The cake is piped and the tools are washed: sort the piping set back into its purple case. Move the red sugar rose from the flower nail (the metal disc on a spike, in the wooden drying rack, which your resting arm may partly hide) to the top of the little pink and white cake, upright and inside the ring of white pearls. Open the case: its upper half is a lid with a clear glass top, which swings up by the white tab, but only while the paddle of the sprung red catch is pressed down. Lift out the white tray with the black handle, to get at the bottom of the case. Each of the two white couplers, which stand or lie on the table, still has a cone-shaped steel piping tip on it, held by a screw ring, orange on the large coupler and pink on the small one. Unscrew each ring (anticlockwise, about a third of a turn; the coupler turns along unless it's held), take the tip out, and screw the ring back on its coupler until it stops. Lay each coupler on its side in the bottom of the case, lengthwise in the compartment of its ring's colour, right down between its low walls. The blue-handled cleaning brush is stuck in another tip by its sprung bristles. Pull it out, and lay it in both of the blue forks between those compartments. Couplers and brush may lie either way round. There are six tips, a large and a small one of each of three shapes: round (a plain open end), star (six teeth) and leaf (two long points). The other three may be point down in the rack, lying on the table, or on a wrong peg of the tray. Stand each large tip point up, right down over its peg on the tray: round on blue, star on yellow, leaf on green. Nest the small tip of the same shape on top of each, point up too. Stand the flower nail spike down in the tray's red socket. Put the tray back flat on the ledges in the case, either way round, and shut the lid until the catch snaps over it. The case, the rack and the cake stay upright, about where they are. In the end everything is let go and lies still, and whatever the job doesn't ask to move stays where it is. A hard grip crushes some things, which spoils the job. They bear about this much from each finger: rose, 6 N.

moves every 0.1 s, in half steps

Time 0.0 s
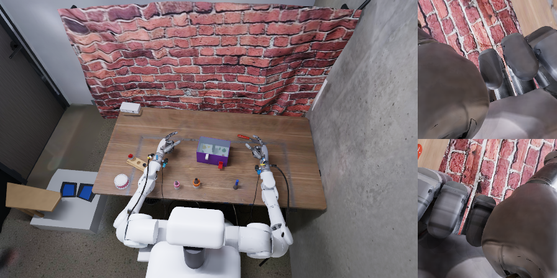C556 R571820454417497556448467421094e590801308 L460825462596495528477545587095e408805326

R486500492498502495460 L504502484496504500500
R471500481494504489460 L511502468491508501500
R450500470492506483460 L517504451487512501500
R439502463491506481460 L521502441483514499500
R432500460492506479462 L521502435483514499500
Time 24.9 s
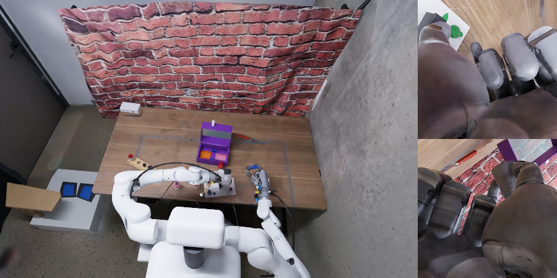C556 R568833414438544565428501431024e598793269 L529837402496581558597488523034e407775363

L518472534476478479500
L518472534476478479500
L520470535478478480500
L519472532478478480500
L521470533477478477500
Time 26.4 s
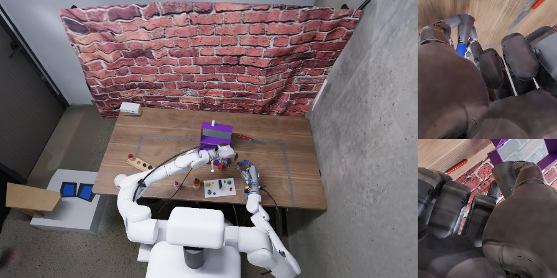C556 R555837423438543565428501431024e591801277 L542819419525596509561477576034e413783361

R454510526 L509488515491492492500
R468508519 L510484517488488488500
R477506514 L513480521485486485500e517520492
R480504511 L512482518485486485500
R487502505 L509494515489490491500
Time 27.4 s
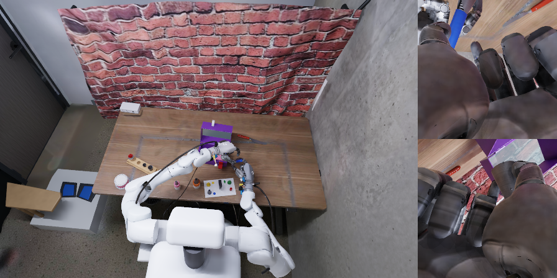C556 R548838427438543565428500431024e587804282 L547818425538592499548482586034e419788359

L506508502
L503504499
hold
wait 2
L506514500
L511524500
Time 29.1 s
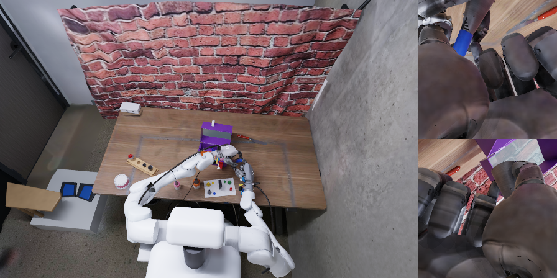C556 R548838427438544565428501431024e587804282 L552828425539592498547482587034e424791359

hold
hold
L500500500498500499465
L500500500498500499465
L500500500500500500490
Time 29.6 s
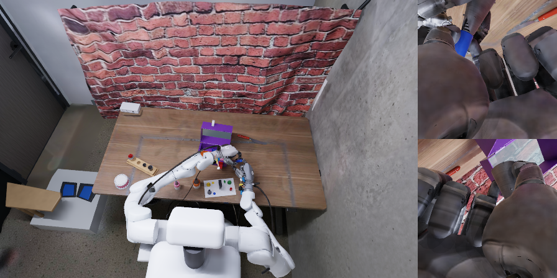C556 R548838427438544565428501431024e587804282 L552828425539592497547483587014e424791359

L500500500500500500490
L500500500500500500490
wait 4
R498506504 L503492497
R498510506 L505484493
R496516505 L509476489
R496518505 L512474488
R496518505 L511476489
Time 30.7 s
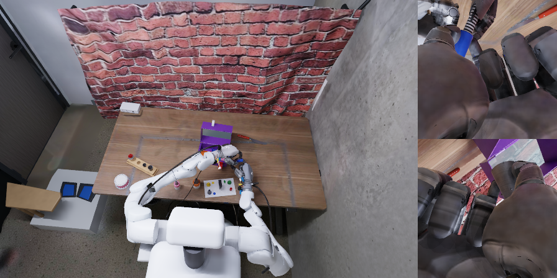C556 R547840428438543565428501431024e586805283 L552825424539592497546483587014e424790359

R499510502 L509484493
R497506501 L505486498
R497508503 L503484497
R497510503 L507482494
R497510503 L506482496
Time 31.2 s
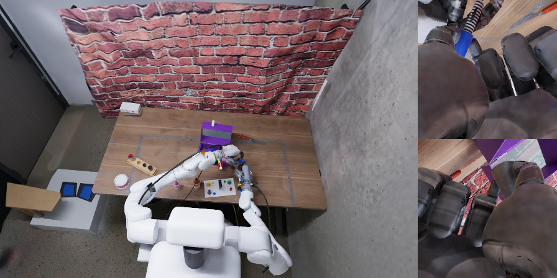C556 R546842429438543565428501431024e585806285 L554822421539592497547483587014e424790359

R497508503 L505484498
R497506501 L502488501
L501492503
L501496503
L501496503
L499496502
L498496504
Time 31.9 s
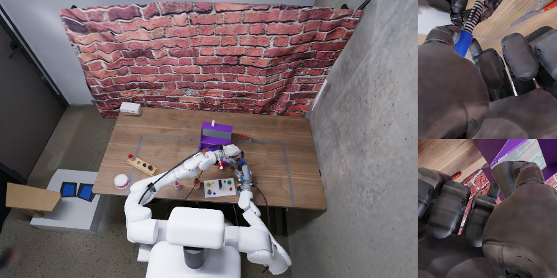C556 R546843429438544565428501431024e585806285 L555821421539592497547483587014e424790359

hold
hold
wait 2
R496502483492500492490 L485492494507506505490
R495506465484500487490 L471486488514514508490
R488506445478500480490 L458476482519522512490
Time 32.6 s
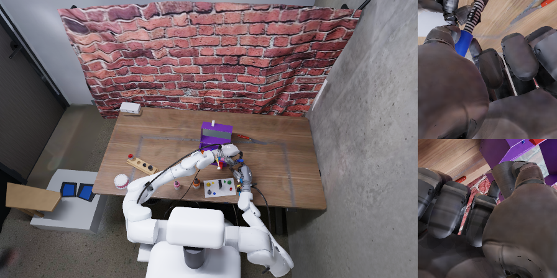C556 R545845425442553562428501431024e587804282 L550818420535594500553480582014e420787360

R486508435473502476490 L450474479522526516490
R482506429472502475490 L447476491526526515490
R480506429471500477490 L447480502526526515490
R479514432473500478490 L447490519525526517490
R479520437474500478490 L448494535525526517490
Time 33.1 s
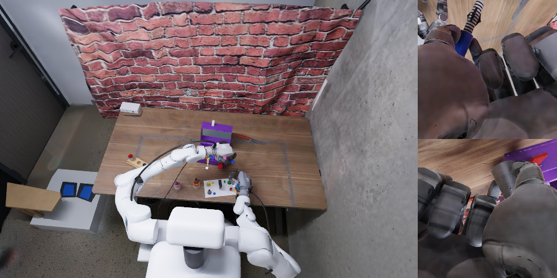C556 R544849409458578546426500433024e591800276 L538814420523596514574473561014e411777364

R482532460483498489490 L446500545525524517490
R487536486 L447504547525524517490
R499528497 L453514545523524516490
R501514498 L459520546523524516490
L468534545523526516490
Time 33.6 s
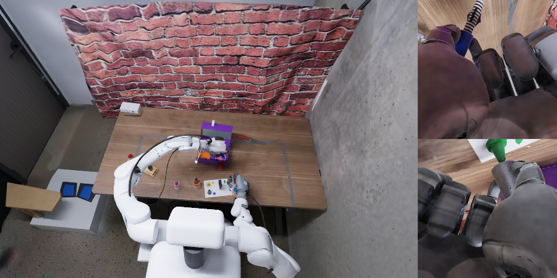C556 R542854405460582542427500432024e591801276 L526816431515593532589473536014e411766370

L475540544523526516490
L478548543523524518490
L480550542521524518490
L481550540522526516490
L478550541523524516490
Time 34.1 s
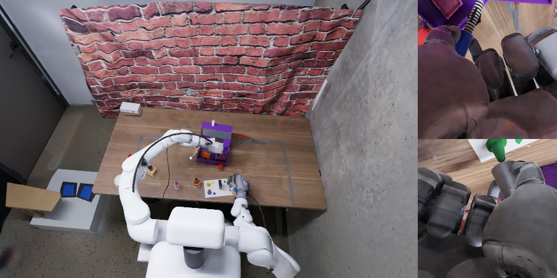C556 R542854405460582542427500432024e591801276 L521828442511586550598482509014e420761376

L478550541523524518490
L481550540521526518490
L482546538520524515490
L481544533518518514490
L485536524515514511490
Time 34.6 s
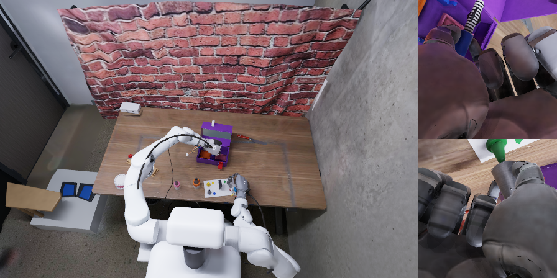C556 R542854405460582542427499432024e591801276 L517838452512577563599496487014e429757379

L493532512508510506490
L496530505
L497526501
L496524498499502502490
L497524497
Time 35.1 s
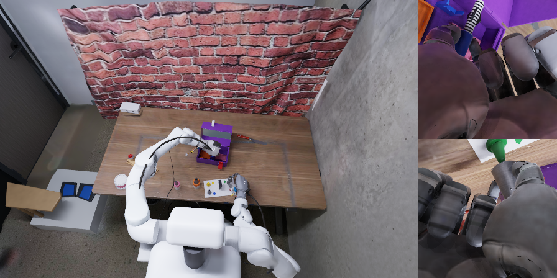C556 R542854405460582542427499432024e591801276 L516843454512575565599498483014e433758379

L500522496
L499522497501500503490
L499522497
L500516496
L500512496
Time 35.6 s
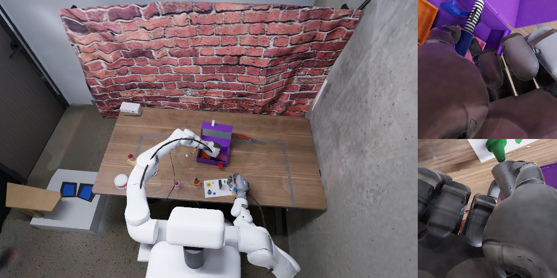C556 R542854405460582542427499432024e591801276 L516846454511574566599500483014e434759379

L500508496
L500506494
L500506494
L500506496
L499504497
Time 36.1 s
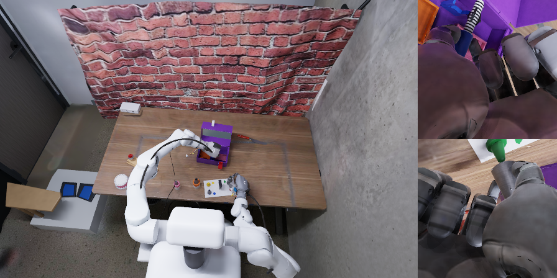C556 R542854405460582542427499432024e591801276 L516847454512574566599500483014e434760379

hold
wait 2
R499506497499500497490 L503508503503502499490
R497514497 L504514506505502498490
R497522497 L503522503
R501524498 L500526500
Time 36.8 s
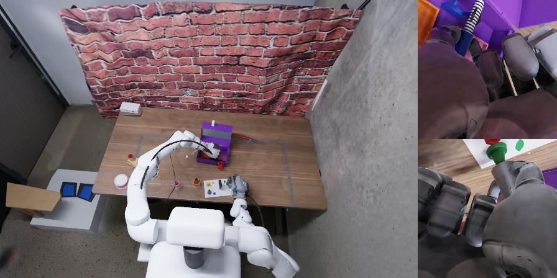C556 R541857405461582541427500432024e590801277 L516850455513573567598499482014e435761378

R502520501 L500522500
R502512501 L500514500
R500510500 L500510500
R500512500 L500512500
R500516500 L500516500
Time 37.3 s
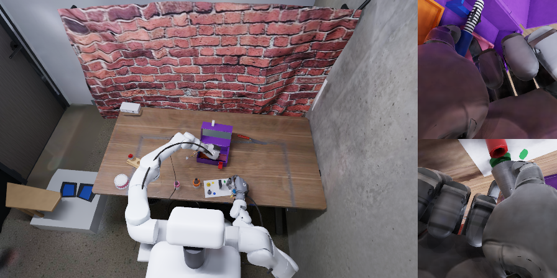C556 R541860405461582542427500432024e590802277 L516853455513573567598499482014e437763378

R501516498 L500516500
R501514498 L500514500
R500508500 L499508502
hold
hold
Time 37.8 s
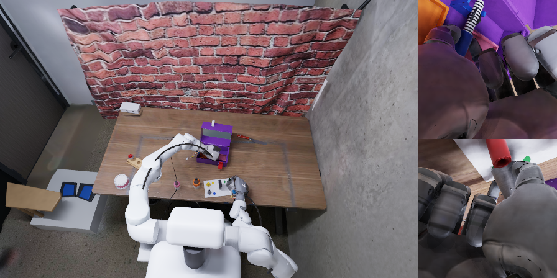C556 R541862405461582542427500432024e589802277 L516856455513573567598499482014e439764378

hold
hold
R500500500499500497540 L502500501502500501518
R500500500499500497540 L500500500502500501518
R500500500500500500535 L501500498500500500513
R501500498500500500510
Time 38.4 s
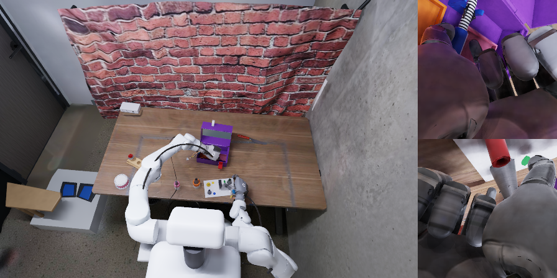C556 R541862405462583541427500432060e589802277 L516856455513573568598500482025e438764378

hold
hold
hold
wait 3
R500472500 L500472500
R500444500 L500444500
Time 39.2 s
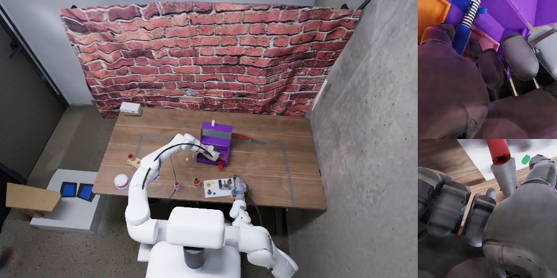C556 R541860404462583541427500432062e590801278 L515854454512574567598500483025e436764377

R492420503500492496500 L497426503500496489500
R486414503499484491500 L493428501498492480500
R474420504499474487500 L478456495494488474500
R464432502496468483500 L479476489492486468500
R452452499494466482500 L473486486491484466500
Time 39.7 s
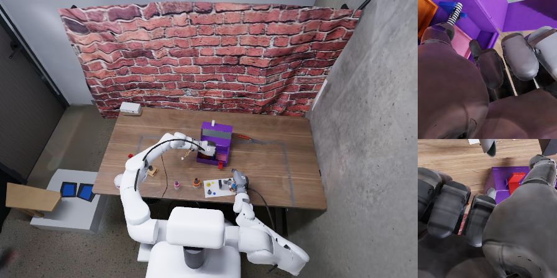C556 R537843404465589530441505419062e601794286 L511842453520573565598479493025e420764374

R444464500496466483500 L474486485491484466500
R434482496494466482500 L473484486491484466500
R430492496495466481500 L475484487491486466500
R426498495494466482500 L472486488491484466500
R427502493493466482500 L472486488491484466500
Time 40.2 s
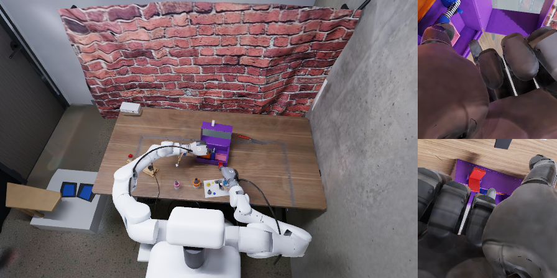C556 R521840403473595517468508406062e606788304 L504838450534571562586450510025e407772365

R431500495493466482500 L471486488490484467500
R430500496494466482500 L472486488490482467500
R431500495495466481500 L471484488487482469500
R431502495495466481500 L471486486485484470500
R432500497495466481500 L471484488485484470500
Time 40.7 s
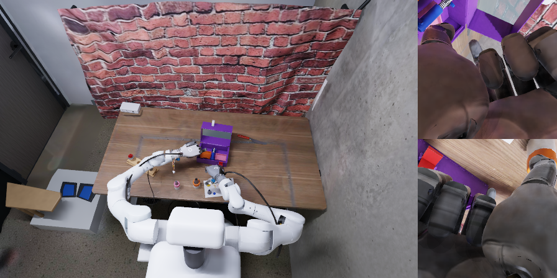C556 R504840401486599505498505400062e602786321 L497834447544567560566431529025e400778356

R434500498493466480500 L468484489485482470500
R435506499495466481500 L469486487484482471500
R439512500495468481500 L469486485484482471500
R467530501497482488500 L471482486484484471500
R489540506500494496500 L471484486484484471500
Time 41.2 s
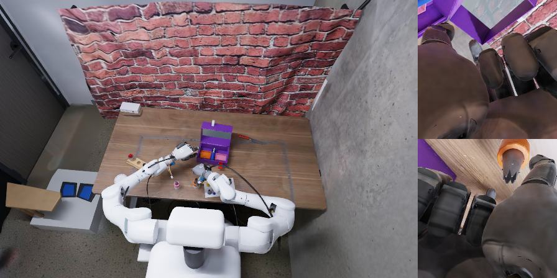C556 R491843401498600499522500402062e595785334 L489830444552563558540423549026e394782346

R504534502 L471482488484482471500e485526453
R500516496 L469484485482482471500e487528449
L469482487483482469500
L468480489485482470500
L471482486484482471500
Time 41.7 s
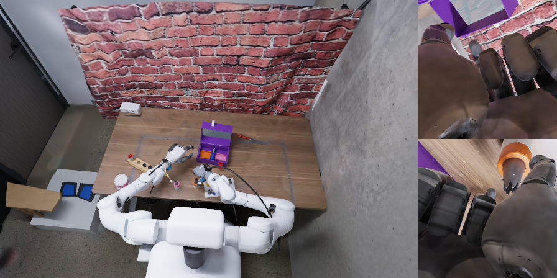C556 R491846400499600499522499402062e594786334 L481826441559558557509425566026e390786336

L469484485483482473500
L472482484482480475500
L471480486482478475500e485514444
L473480482480478476500e488514441
L469478485480476476500
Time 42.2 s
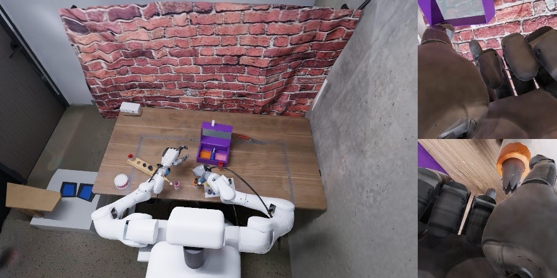C556 R491846400499600499522499402062e594786334 L474823438560555558483438576026e387788325

L469474485482478477500
L472476484482478477500
L473478486483478480500
L481480488485482483500e499512456
L484482491488486486500e505516458
